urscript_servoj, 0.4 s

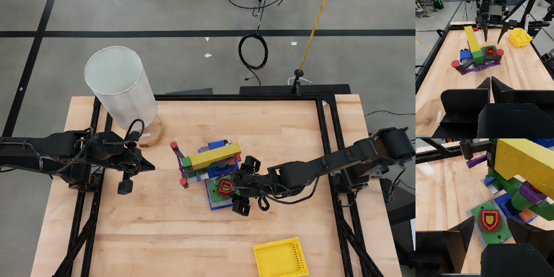R joints 13 94 56 -14 18 23, -32 -48 122, 19 63 -75, 96 -28 0, 57. L joints 2 45 40 -36 1 2, -3 198 216, -1 -76 -65, -100 3 -1, 0. Camera -271 15 1049, 40 1 -92, 1 -100 -1
servoj([0.2273, 1.6401, 0.9763, -0.2443, 0.3146, 0.3971]) # right
rq_move(72) # right
servoj([0.0263, 0.7937, 0.7068, -0.6305, 0.0131, 0.0435]) # left
rq_move(255) # left

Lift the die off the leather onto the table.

servoj([0.2448, 1.6184, 0.8894, -0.1575, 0.3386, 0.4116]) # right
